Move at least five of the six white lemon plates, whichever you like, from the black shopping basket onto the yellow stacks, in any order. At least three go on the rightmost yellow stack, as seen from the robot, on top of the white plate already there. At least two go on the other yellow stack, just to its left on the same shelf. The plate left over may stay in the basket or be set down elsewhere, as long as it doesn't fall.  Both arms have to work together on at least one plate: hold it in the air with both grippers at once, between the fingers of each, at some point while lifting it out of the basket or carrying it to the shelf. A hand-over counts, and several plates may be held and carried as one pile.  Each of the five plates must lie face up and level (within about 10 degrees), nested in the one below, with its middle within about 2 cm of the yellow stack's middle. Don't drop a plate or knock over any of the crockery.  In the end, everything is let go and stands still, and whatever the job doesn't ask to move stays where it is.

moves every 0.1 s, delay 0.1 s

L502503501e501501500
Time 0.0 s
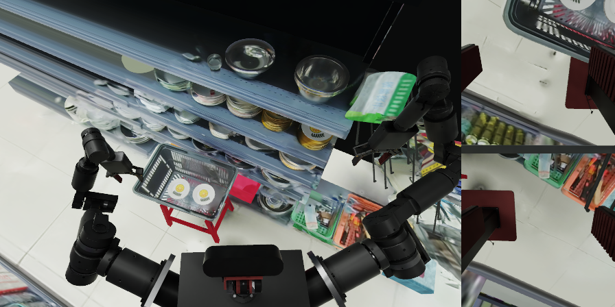C559 R619705358499600498600501504087e669673347 L385758367500600500600500503086e353731335

R499501501 L507511503499501501500e503503500
R498501501 L514521507498502503500e507505500
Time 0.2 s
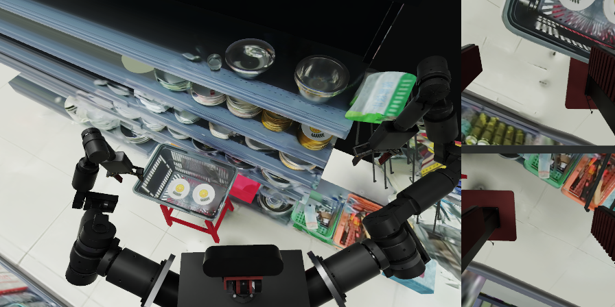C559 R619705358499600498600501504087e669673347 L386759368500600500600500502086e354731335

L521531510497503505500e511507501
L526541511498505506500e514510500
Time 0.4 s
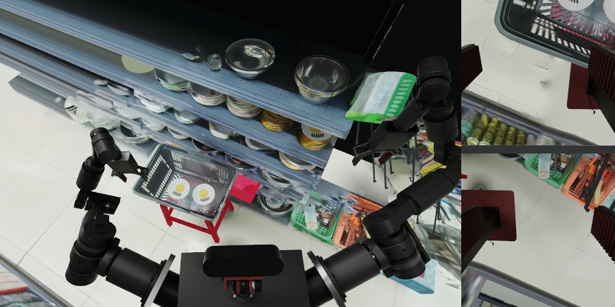C559 R619705358499600498600501504087e669673347 L391765370497600498600503500086e356733335

L528551512499507508500e517513498
L530559511499509509500e520514498
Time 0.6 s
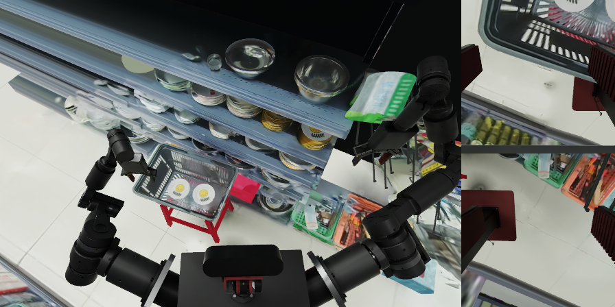C559 R619705358499600498600501504087e669673347 L395772372493600498600507496086e359734336

L531564510500511510500e522515497
L530568509502514511500e524516496
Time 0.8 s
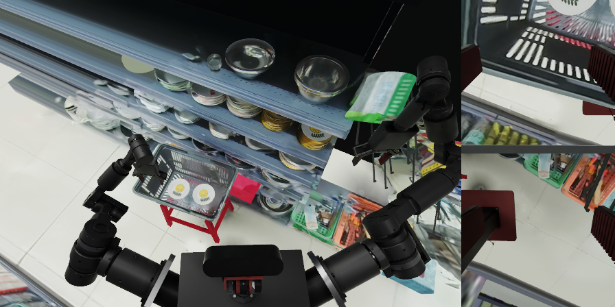C559 R619705358499600498600501504087e669673347 L403788376484599499598516486086e364738335

L530568507504517512500e525517494
L530566504505519511500e526517493
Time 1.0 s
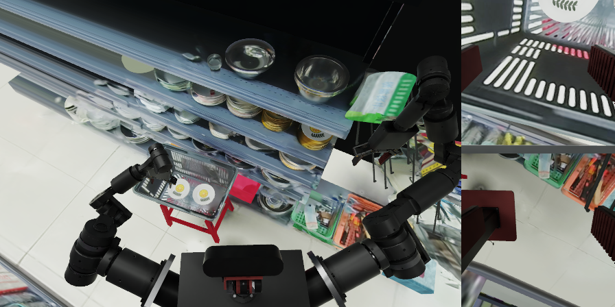C559 R619705358499600498600501504087e669673347 L410802379476597504594525475086e369741334

L531562503505521510500e525516492
L531557501506522510500e525515492
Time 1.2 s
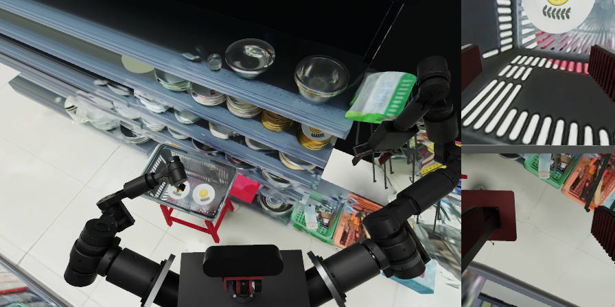C559 R619705358499600498600501504087e669673347 L415812380471595510589531465086e373744333

L531549499506522508500e523514491
L530541497505521507500e519512491
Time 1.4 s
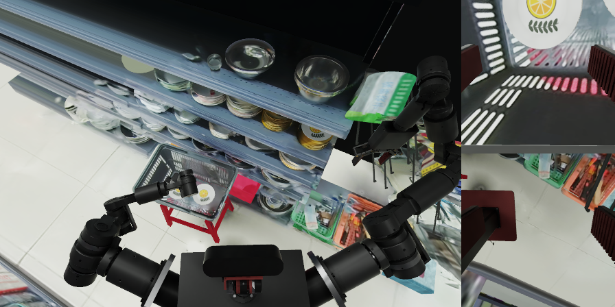C559 R619705358499600498600501504087e669673347 L421823381467592520579538453086e378747332

L526533496504518505500e517510492
L521524495503513503500e512507493
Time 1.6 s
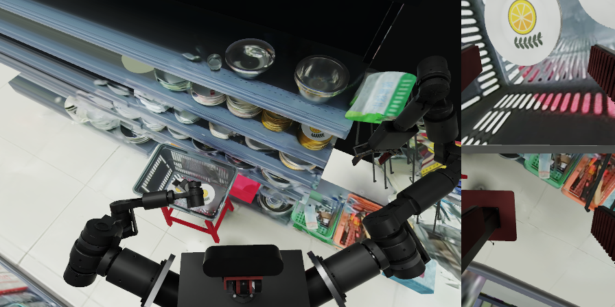C559 R619705358499600498600501504087e669673347 L427831381466590528570544443086e382749330

L512514496502507502500e507504496
L505506497501503501500e503502498
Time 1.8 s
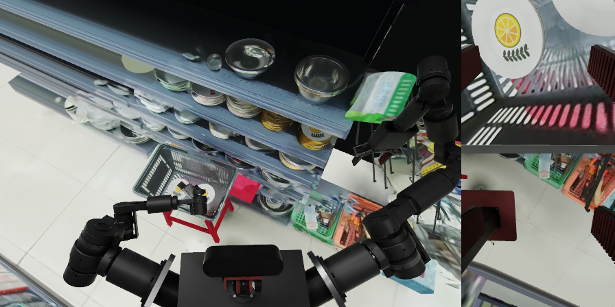C559 R619705358499600498600501504087e669673347 L431835380467588533563547438086e385750329

L501502498
hold
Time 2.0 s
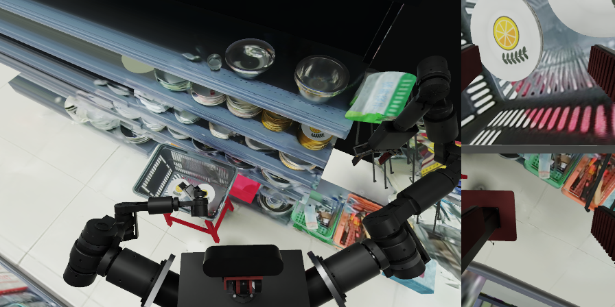C559 R619705358499600498600501504087e669673347 L431836380467588533563547438086e385750329

L500502498
L500502498
hold
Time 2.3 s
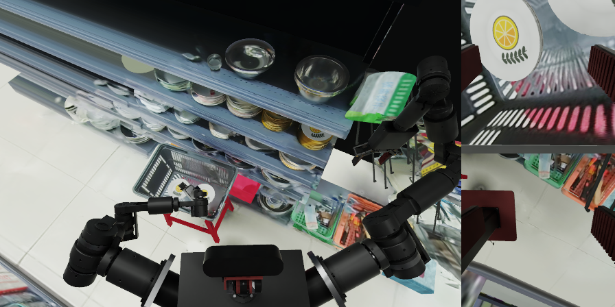C559 R619705358499600498600501504087e669673347 L431836380467588533562547438086e385750329

hold
hold
L498505502500500500460
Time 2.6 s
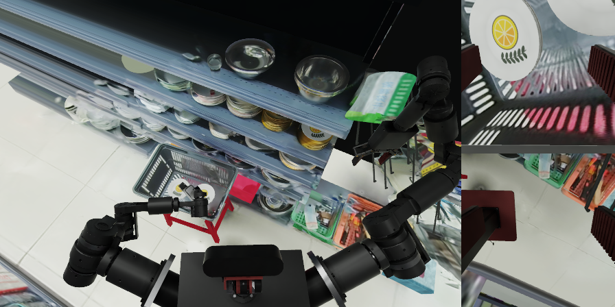C559 R619705358499600498600501504087e669673347 L431836380467588533562547438086e385751329

L496510503500500500460
L495512503500500500460
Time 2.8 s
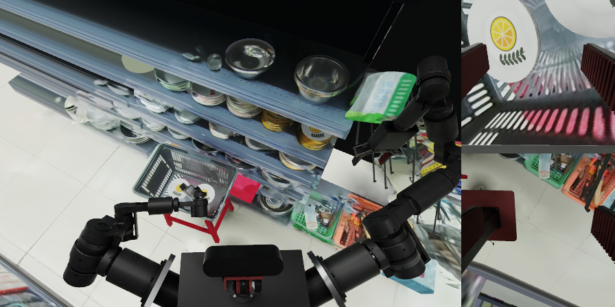C559 R619705358499600498600501504087e669673347 L432837380467588533563547438068e385751329

L495512503500500500473
L495512503500500500492
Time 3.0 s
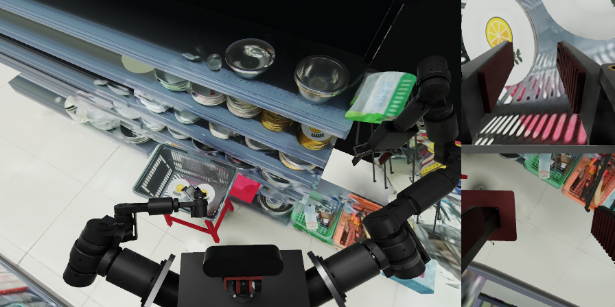C559 R619705358499600498600501504087e669673347 L431841381467589533563546438031e385751328

L494512503
L494512503
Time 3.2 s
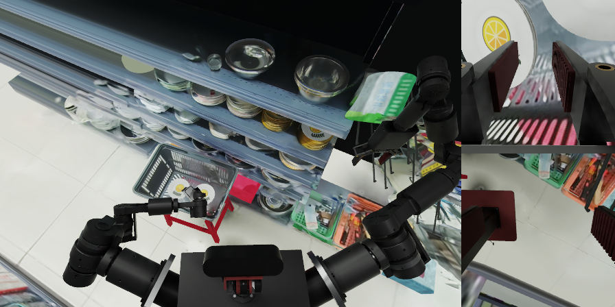C559 R619705358499600498600501504087e669673347 L430842381468589533563546438031e384751328

L495512503
L495512504
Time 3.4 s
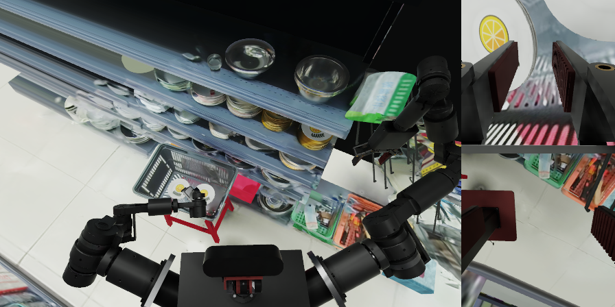C559 R619705358499600498600501504087e669673347 L429846382467589533563546438031e384751327

L495512505
L495513505
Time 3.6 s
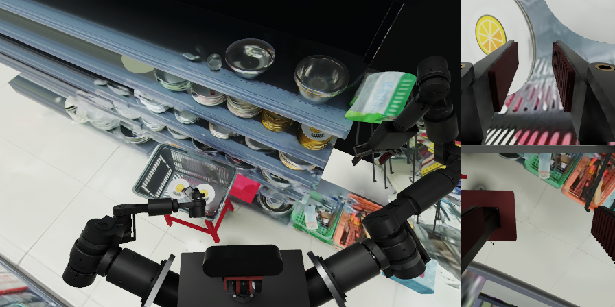C559 R619705358499600498600501504087e669673347 L428848383467589533563546438031e384751327

L495513505
L496507503
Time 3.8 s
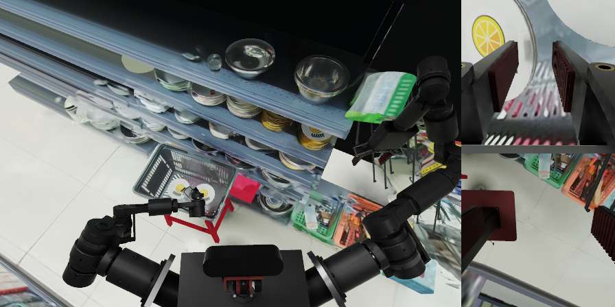C559 R619705358499600498600501504087e669673347 L427851384467589533563547438031e384751327

L497505501
L498506502
